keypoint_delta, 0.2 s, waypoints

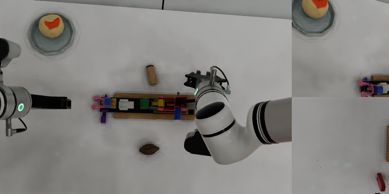R 133 854 231, 7 87 49, -99 0 13, 16. L -180 792 151, 31 94 13, 95 -30 -5, 20. Camera 910, 0 98 21, 100 0 0

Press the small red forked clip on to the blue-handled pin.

R499511497494500499503500498 L500500500496501501504499500
